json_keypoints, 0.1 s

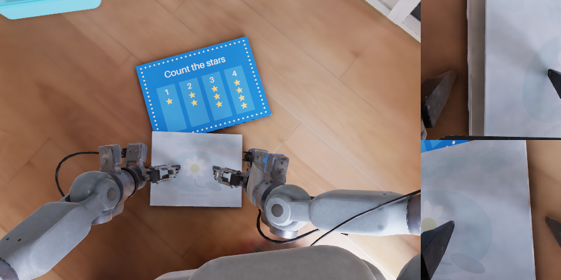R 301 -23 23, 42 32 -85, -12 -91 -40, 94. L 323 144 24, 26 -43 -86, -12 -90 41, 92. Camera 122 48 1438, 18 -2 -98, -11 -99 0
{"right": {"points": [251.1, -62.1, 124.8, 308.2, 28.4, 45.9, 294.3, -75.1, -0.2]}, "left": {"points": [292.3, 195.6, 127.5, 316.3, 93.3, 46.9, 330.0, 194.0, 0.6]}}

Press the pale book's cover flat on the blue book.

{"right": {"points": [251.0, -63.1, 121.6, 307.9, 26.1, 42.1, 294.2, -75.3, -2.9]}, "left": {"points": [292.4, 195.8, 124.6, 316.6, 94.0, 43.7, 330.0, 194.3, -2.2]}}
